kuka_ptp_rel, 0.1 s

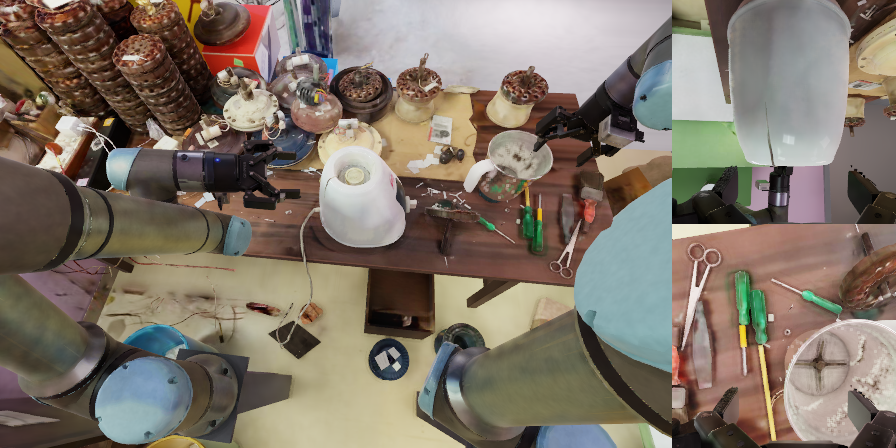R joints 64 -81 103 -110 -84 -13, 539 -396 183, 2 11 -99, 21 97 12, 88. L joints 81 -72 139 -212 -154 32, 418 137 231, 23 -94 -26, 97 24 0, 88. Camera 66 -9 756, 43 10 -90, 11 -99 -6

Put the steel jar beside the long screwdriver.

R: PTP_REL {A1 -0.16, A2 -0.08, A3 -0.23, A4 0.33, A5 0.00, A6 -0.15}
R: GRIP(87.2)
L: GRIP(87.3)
